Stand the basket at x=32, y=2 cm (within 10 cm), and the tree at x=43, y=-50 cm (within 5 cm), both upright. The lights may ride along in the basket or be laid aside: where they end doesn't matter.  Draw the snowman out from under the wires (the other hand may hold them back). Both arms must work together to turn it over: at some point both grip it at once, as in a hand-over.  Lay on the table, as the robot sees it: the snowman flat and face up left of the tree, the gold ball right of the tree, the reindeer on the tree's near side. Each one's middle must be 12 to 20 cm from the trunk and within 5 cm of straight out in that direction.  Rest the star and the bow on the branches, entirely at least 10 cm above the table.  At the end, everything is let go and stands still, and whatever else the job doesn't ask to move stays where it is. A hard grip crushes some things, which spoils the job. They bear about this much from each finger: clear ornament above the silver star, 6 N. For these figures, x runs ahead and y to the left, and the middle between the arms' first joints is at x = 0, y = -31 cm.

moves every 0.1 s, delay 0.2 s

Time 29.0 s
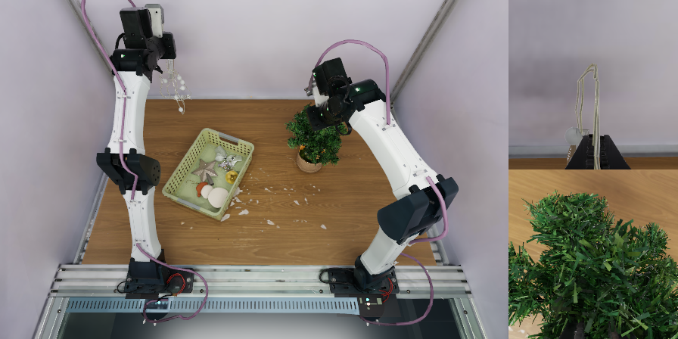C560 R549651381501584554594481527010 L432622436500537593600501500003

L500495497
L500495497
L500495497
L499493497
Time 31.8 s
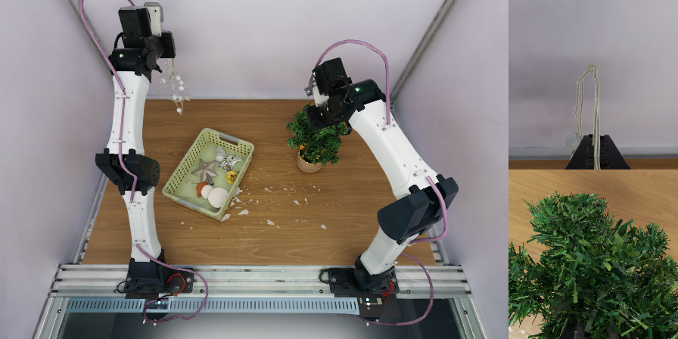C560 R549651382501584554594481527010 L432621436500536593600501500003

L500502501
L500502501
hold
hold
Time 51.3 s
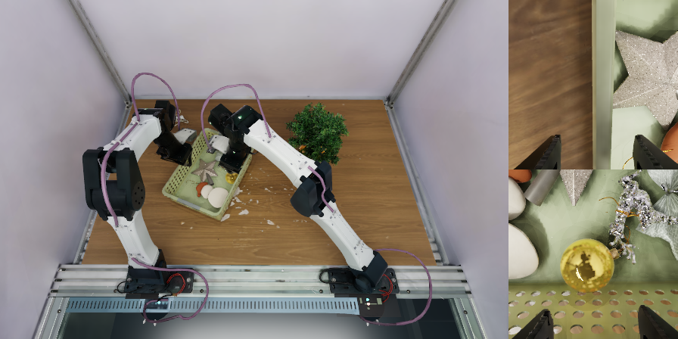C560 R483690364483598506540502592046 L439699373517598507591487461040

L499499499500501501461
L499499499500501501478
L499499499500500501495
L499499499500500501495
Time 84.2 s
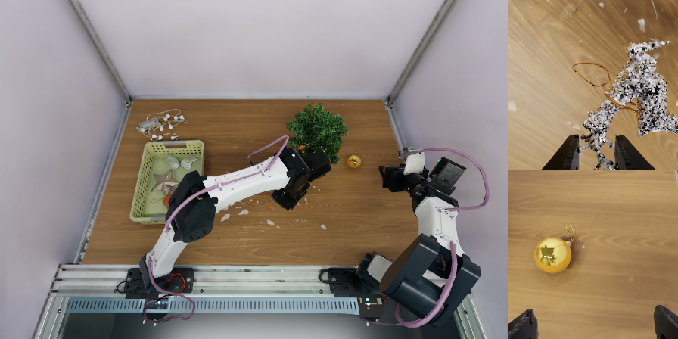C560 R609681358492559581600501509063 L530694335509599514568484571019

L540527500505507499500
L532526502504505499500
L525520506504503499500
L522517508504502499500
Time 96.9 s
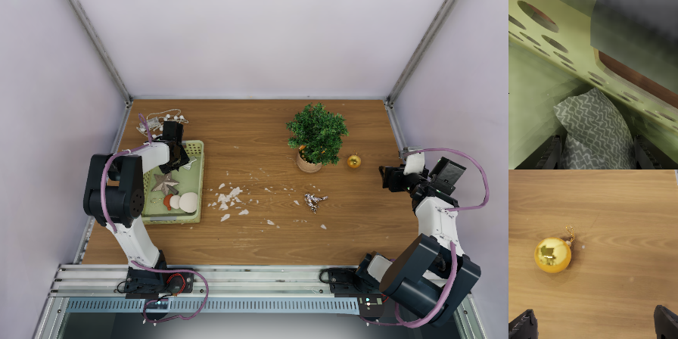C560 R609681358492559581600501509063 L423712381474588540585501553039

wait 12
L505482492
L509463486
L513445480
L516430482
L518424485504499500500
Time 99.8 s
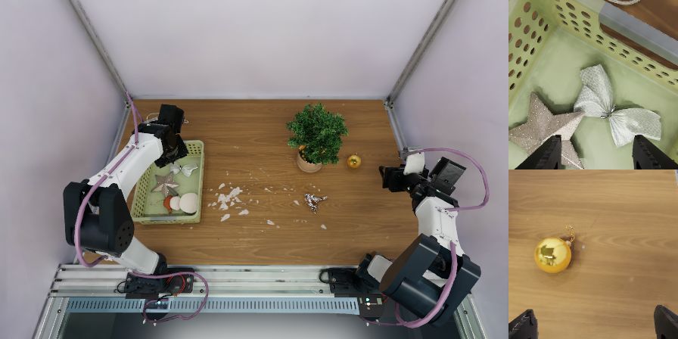C560 R609681358492559581600501509063 L429684371473589538584502554039

L500499501
hold
hold
L498514503499504499514
L495529506498507498514
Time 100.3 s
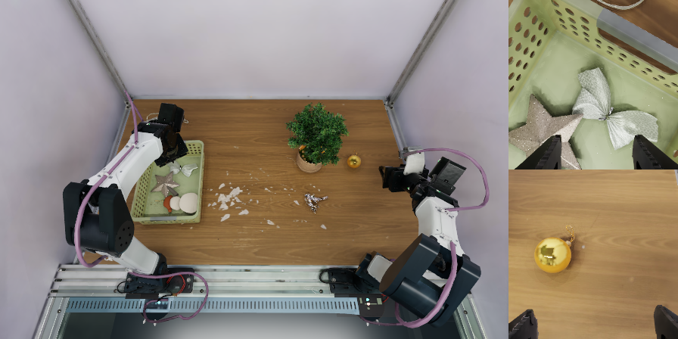C560 R609681358492559581600501509063 L429683371473588539584502554039

L495531505498507498509
L494544504495509498500
L495549506494511497500
L496547505494510497500
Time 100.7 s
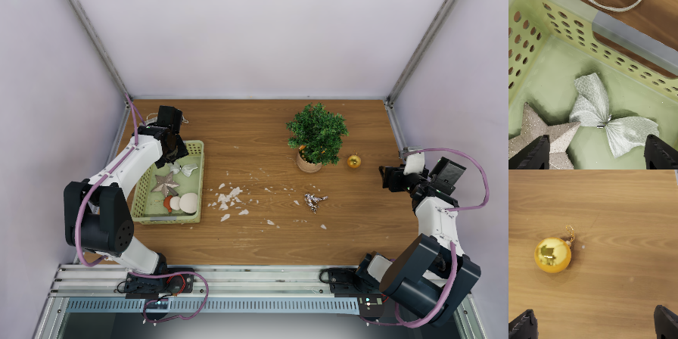C560 R609681358492559581600501509063 L428687373475588541586501551052

L497546504494510497500
L498540503495509497500
L499537504496508497500
L498535501495506498500
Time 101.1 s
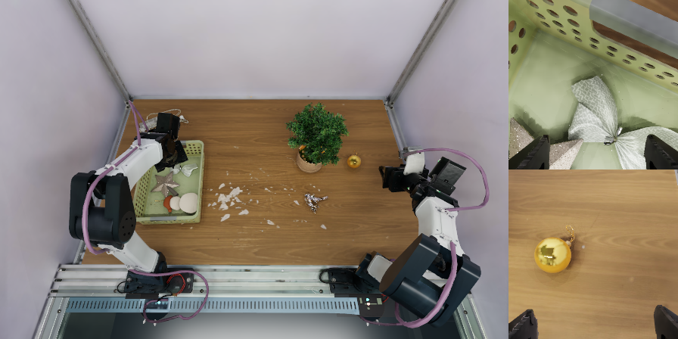C560 R609681358492559581600501509063 L427696375479589540589501545052

L499532499496505498500
L499529498496504498500
L499528496496503498500
L498527496496502498500
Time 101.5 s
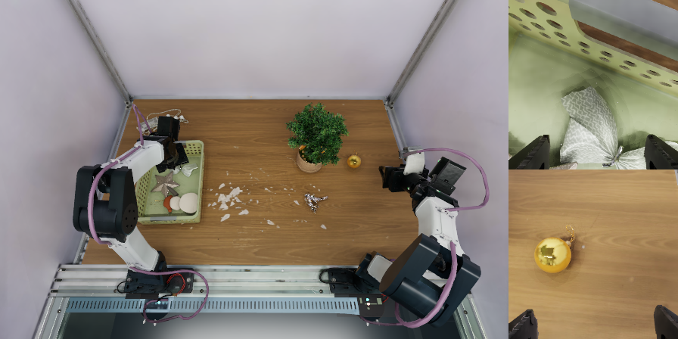C560 R609681358492559581600501509063 L427702377481590540591501542052

L498527495496502498500
L498527494496502498500
L498527494496502498500
L498524494496502498500
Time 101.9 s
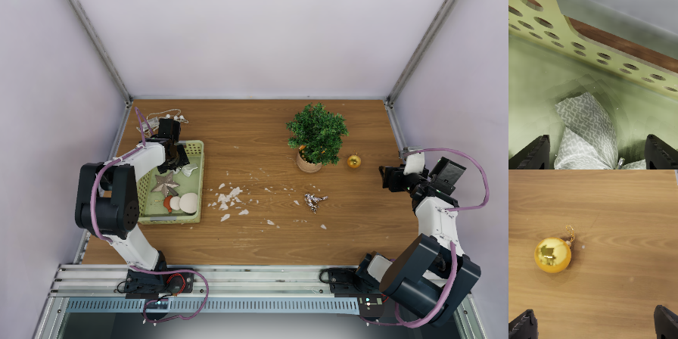C560 R609681358492559581600501509063 L426705378481589540591501541052

L499521493495502498500
L499518493495502498500
L499518492495502498500
L499518492495502498500
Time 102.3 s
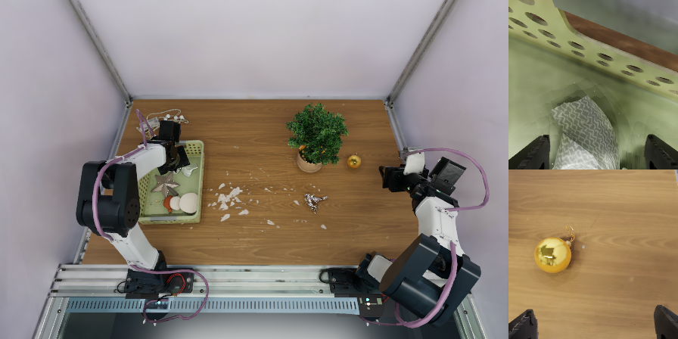C560 R609681358492559581600501509063 L426707378481589541591501541052

L499518492495502498500
L499516492496501499500
L500511494497501499500
L500504498
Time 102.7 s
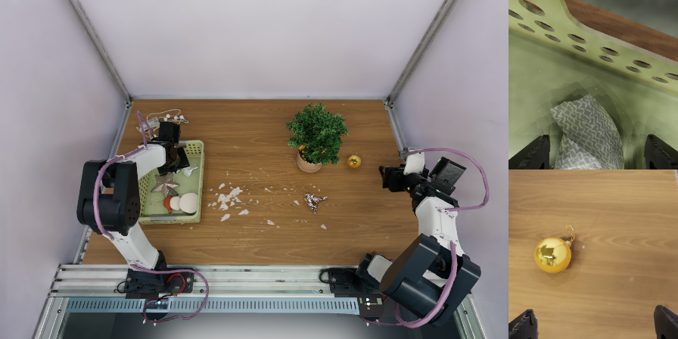C560 R609681358492559581600501509063 L426710377482591539592501540052

hold
hold
hold
hold
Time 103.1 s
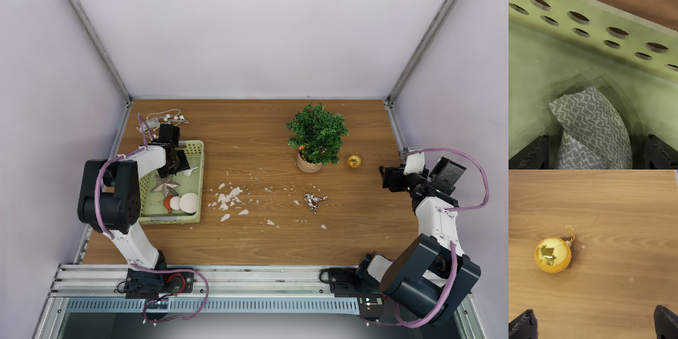C560 R609681358492559581600501509063 L426712376483591537592500539052

hold
L500500500500500500486
L500500500500500500486
L500500499500500500490
hold
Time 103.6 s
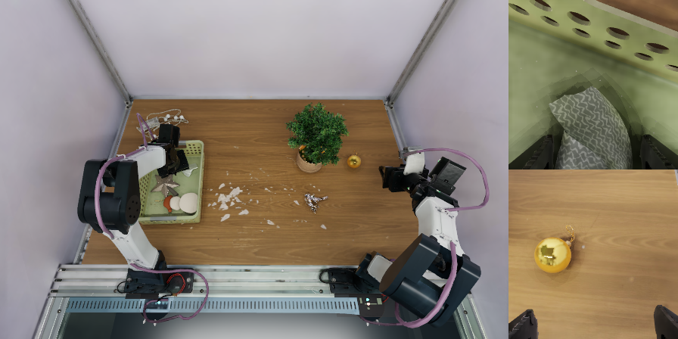C560 R609681358492559581600501509063 L426712376484591537592500539044

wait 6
L499499504
L498498508
L497491511
L497484513
L498472511
L500461509
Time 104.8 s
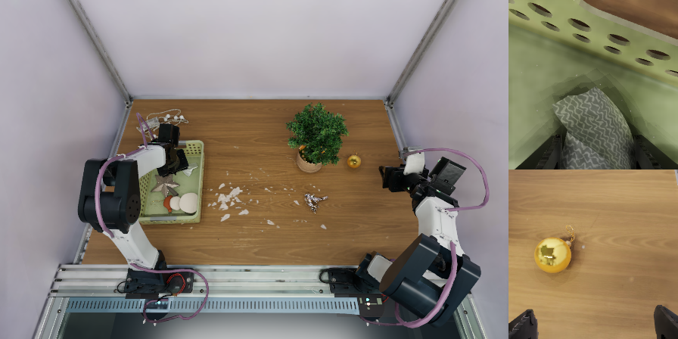C560 R609681358492559581600501509063 L425711377483591537592501540039

L501467506
L501474504
L500480503
L501482504
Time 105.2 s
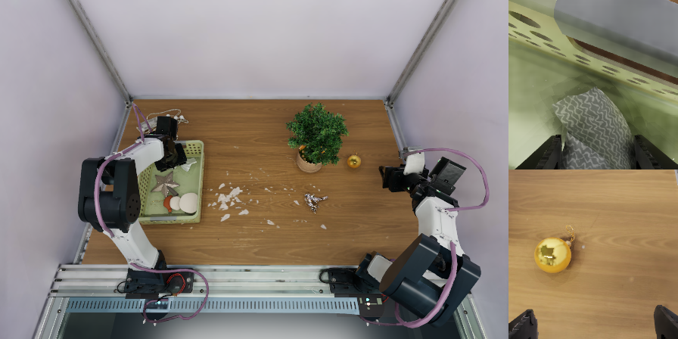C560 R609681358492559581600501509063 L425707379483592536592501540039

L501482506504501500500
L501481508504501500500
L501482508504501500500
L501486507504500500500
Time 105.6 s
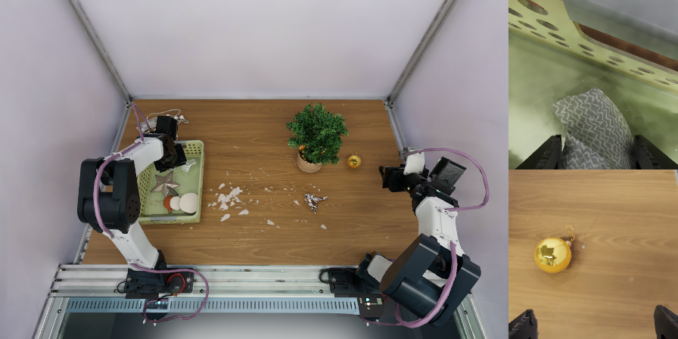C560 R609681358492559581600501509063 L425706378483592534592502539039

L500494503
L500501499
L500504498
L500504498
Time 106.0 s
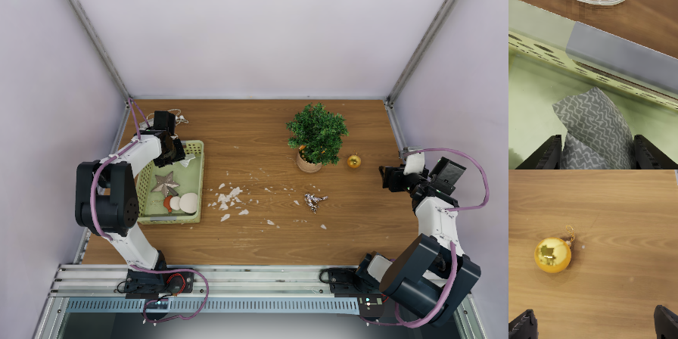C560 R609681358492559581600501509063 L425701380483591539592500539039

L500504498
L500504498
L500504498
L500504498
L500504498
L500504498
L500503499
L500502500
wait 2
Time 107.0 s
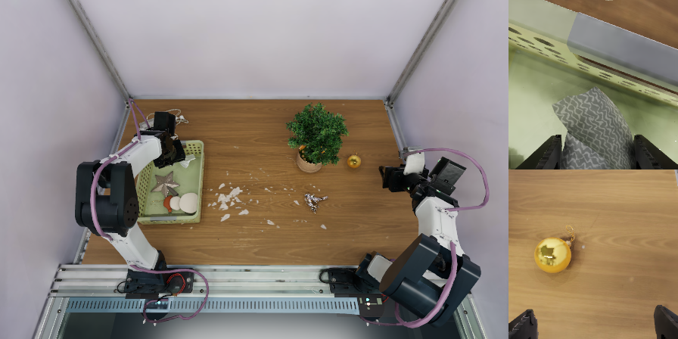C560 R609681358492559581600501509063 L425701379483591538592501539039

L506479497
L512456493
L524440491501503500500
L534426493504506500500
L540438493505510500500
L541457490503512500500
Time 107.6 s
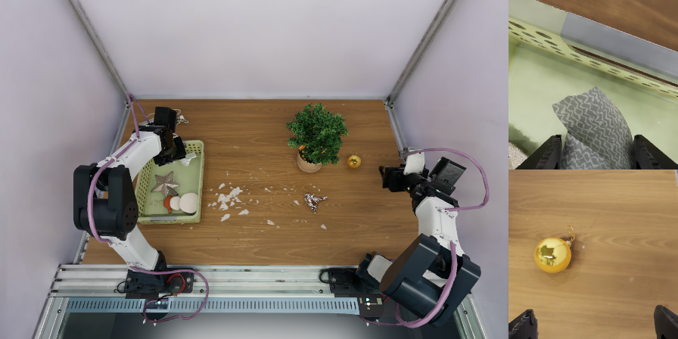C560 R609681358492559581600501509063 L429693379484591538593500537039

L539472490501514501500
L526482493500510501500
L529477497503511500500
L533473499505513499500
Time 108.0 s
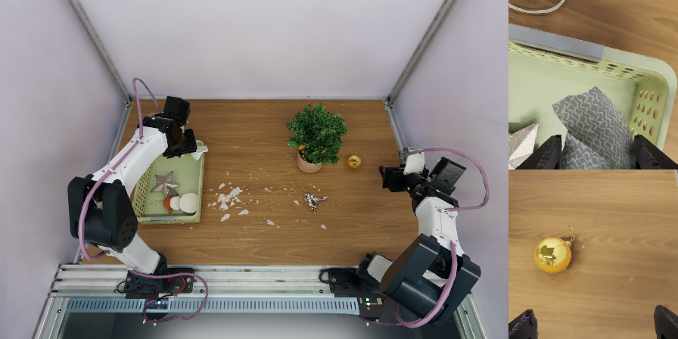C560 R609681358492559581600501509063 L442681377490590543597498525039

L542468500506516499500
L536470501506514499500
L536470501506514499500
L535472499506515499500
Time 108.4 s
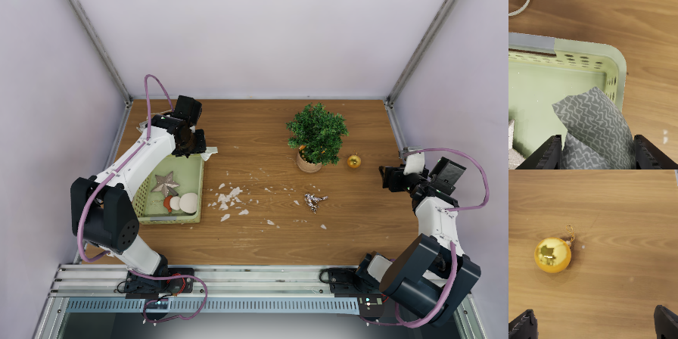C560 R609681358492559581600501509063 L451678376495589546599498514039

L542469499506517498500
L535472499506515498500
L536472500506515498500
L537474499505515499500
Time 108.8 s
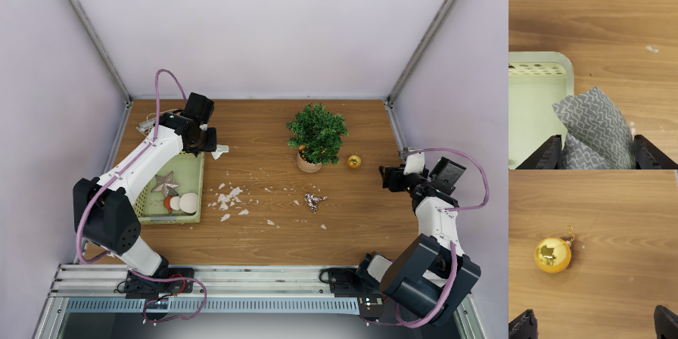C560 R609681358492559581600501509063 L462673376502587550600497501039

L544470500506517499500
L538475500505515499500
L537481500504515499500
L537485500502515500500
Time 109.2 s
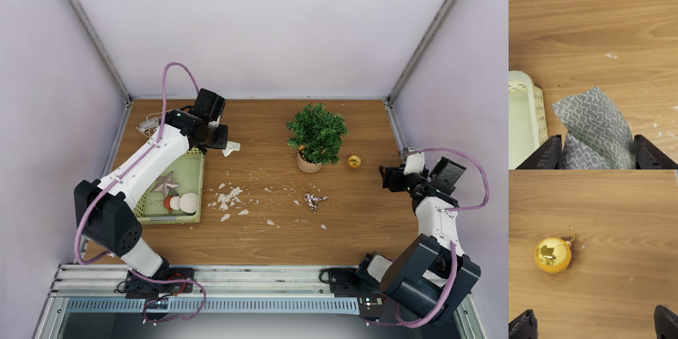C560 R609681358492559581600501509063 L470667376509584553599496489039

L544481500503518500500
L538482500503515500500
L538482498504516499500
L538483498503516500500
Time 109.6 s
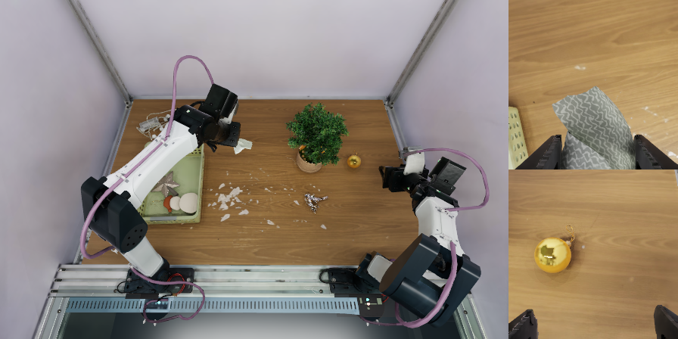C560 R609681358492559581600501509063 L481662376516582555597497476039

L545480499504518500500
L538483499503515500500
L538483497503516500500
L538483496503516500500
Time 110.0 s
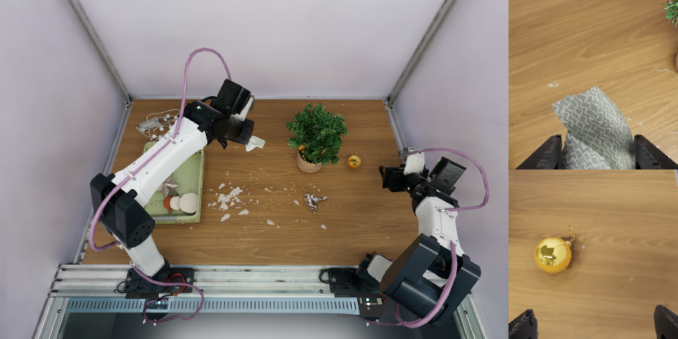C560 R609681358492559581600501509063 L494657376526579555592497461039

L543480497504517499500
L538484496503515499500
L533487495503514500500
L527489496502512500500
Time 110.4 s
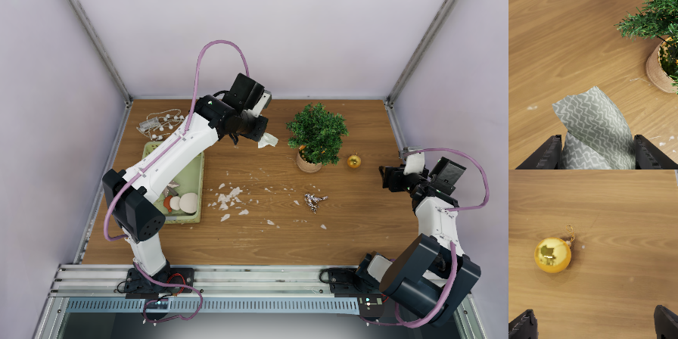C560 R609681358492559581600501509063 L504652376534577554586498449039

L526488497502512500500
L525489496502511500500
L521491496502510500500
L518493496501508500500
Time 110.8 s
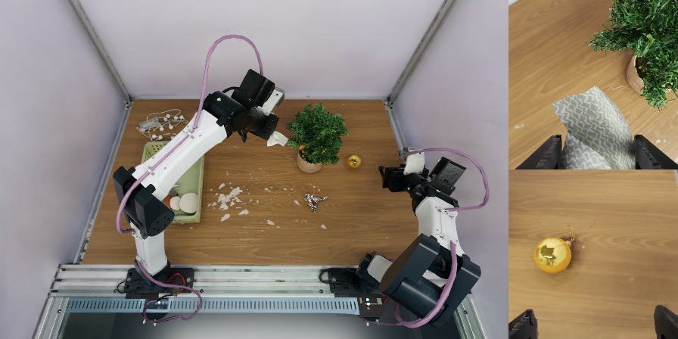C560 R609681358492559581600501509063 L511649376539576553581499441039

L516493496501508500500
L516493497501507499500
L516493496501507499500
L516493496501507499500
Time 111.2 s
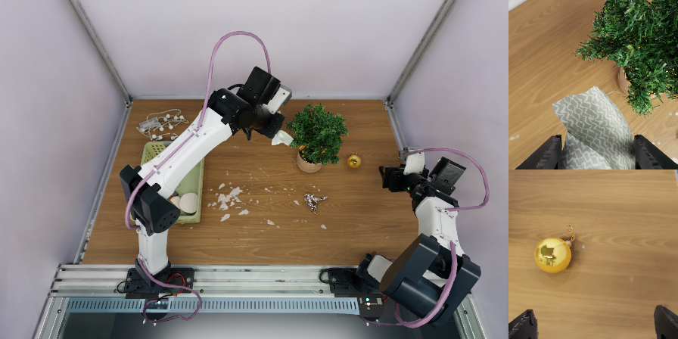C560 R609681358492559581600501509063 L515648376541575551578501437039

L514493496501506499500
L511495496501505499500
L509496496500504500500
L508496497500504500500
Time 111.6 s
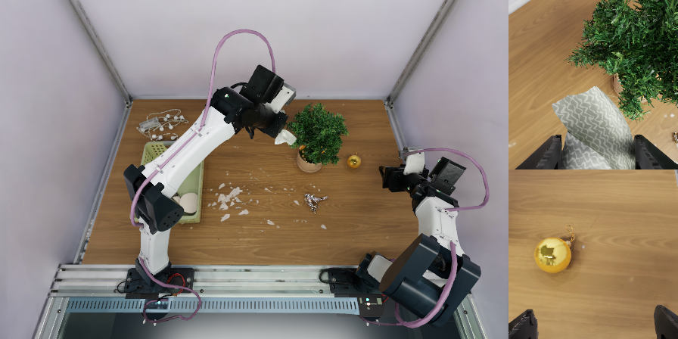C560 R609681358492559581600501509063 L518647376543575551576501435039

L508496497500504499500
L507497497500504499500
L506498497500503499500
L505498498
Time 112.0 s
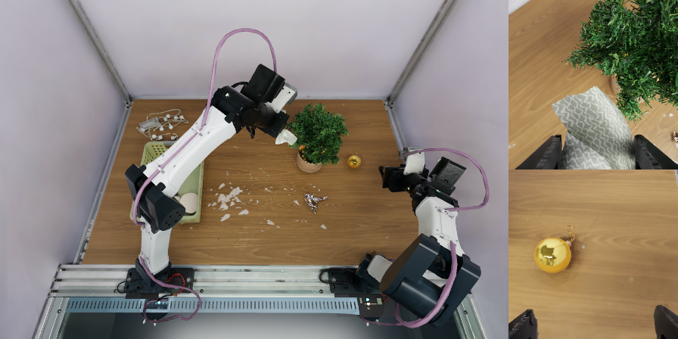C560 R609681358492559581600501509063 L518646376543575550575501434039

L503498499
hold
hold
hold
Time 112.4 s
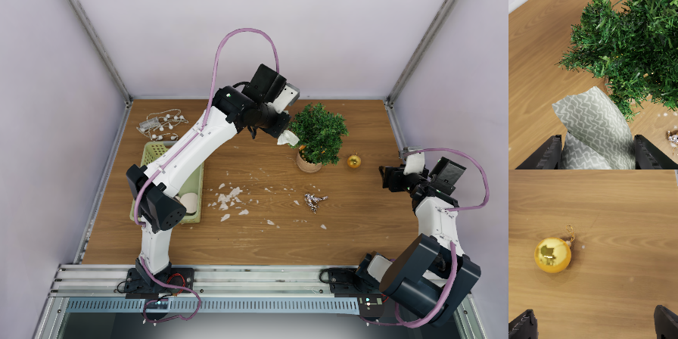C560 R609681358492559581600501509063 L520646375545574549573500432039

hold
L510506509
L522513516
L531519522
L523519515
L518518511
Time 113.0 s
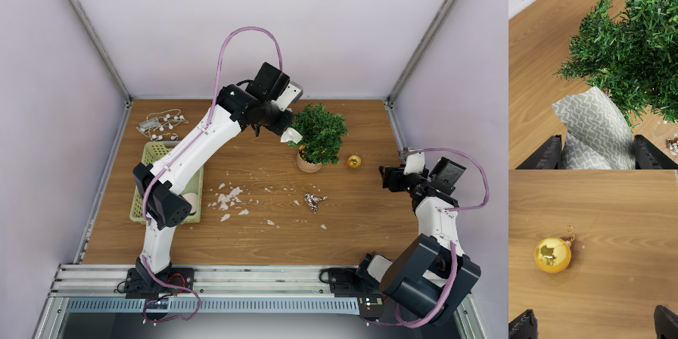C560 R609681358492559581600501509063 L524647378546573550573500431039

L513512509
L514507511
L514510510
L508511506
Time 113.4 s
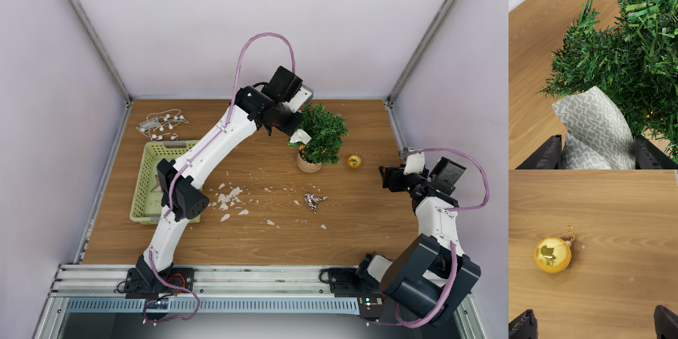C560 R609681358492559581600501509063 L531653382547574548572500430039

L505510503499497501500
L502508502499497501500
L502506502500497500500
L503508503500497500500
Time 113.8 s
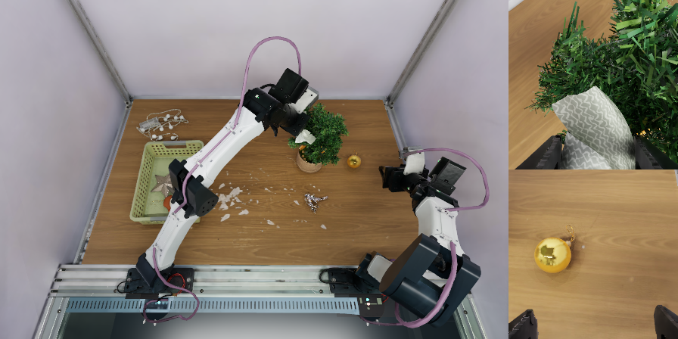C560 R609681358492559581600501509063 L535656384547575547571500430039

L504510504500497500500
L505511504500497500500
L505512505500496500500
L504512505500496500500
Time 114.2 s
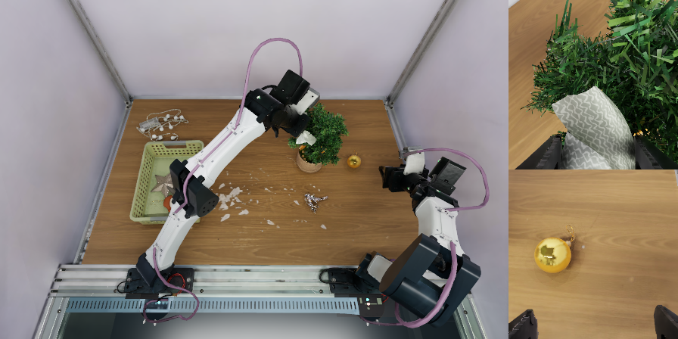C560 R609681358492559581600501509063 L536657384547575547571500429039

L502511505500496500500
L501509505500497500500
L500506505500497500500
L499505503500497500500
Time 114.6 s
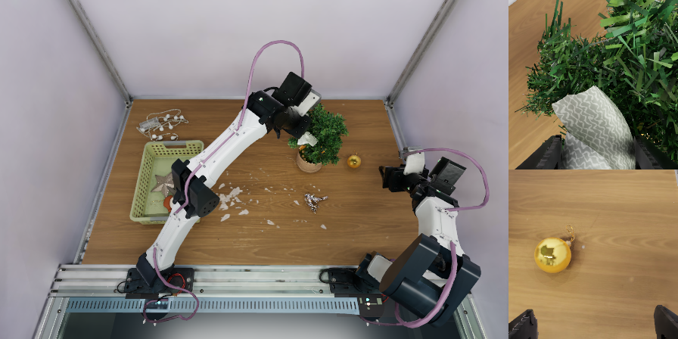C560 R609681358492559581600501509063 L537658384547575547571500429039

L499505503500497500500
L499505503
L498501502
L498501499
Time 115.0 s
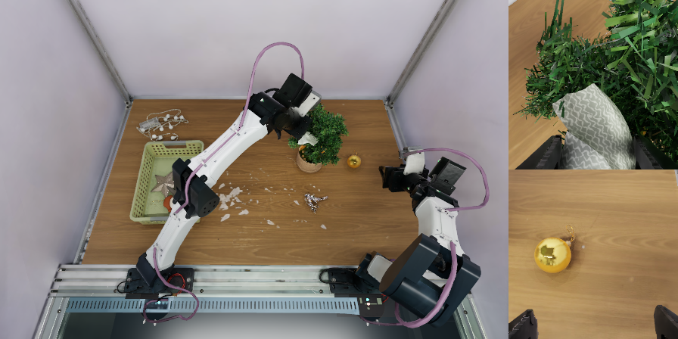C560 R609681358492559581600501509063 L537660385546574548572500430039

L498500498
L498500498
L498499498
L498499497
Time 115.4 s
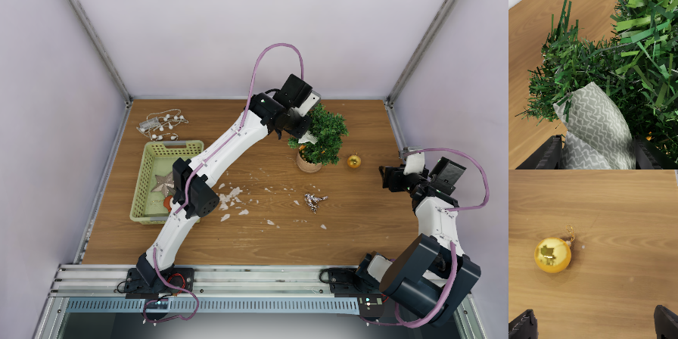C560 R609681358492559581600501509063 L537660386546574549573501431039

L498499497
L498499498
L498499498
L498499498
L498499498
L498499498
L498499498
L499499498
hold
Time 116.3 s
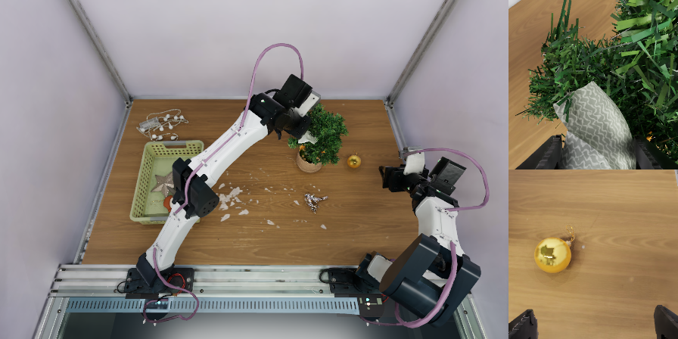C560 R609681358492559581600501509063 L537660386545574549573501432039

hold
hold
L501498500
L501498500500500500515
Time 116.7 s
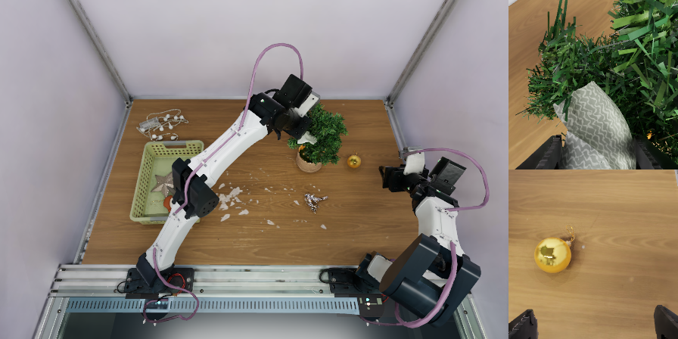C560 R609681358492559581600501509063 L537660385545575549573501432039

L501498500500500500515
L502498502501500499510
L505499505502500498500
L506501505
